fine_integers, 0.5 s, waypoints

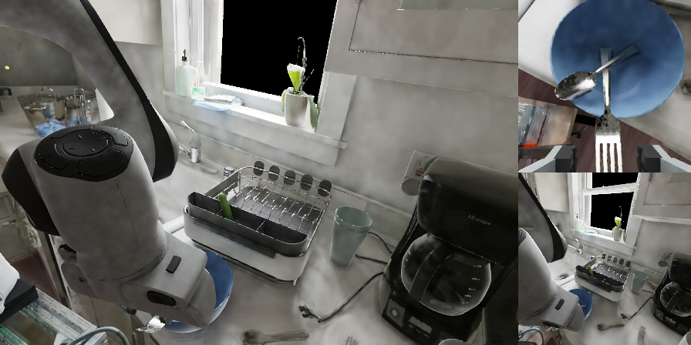R 72 -387 120, 19 4 -98, 21 -98 0, 43. Camera -109 -601 483, 85 32 -42, 40 -91 11
7231,-38660,11983,-30856,-3314,-3008,4306

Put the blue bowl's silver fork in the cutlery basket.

7614,-38727,8320,-30872,-3323,-3107,4270
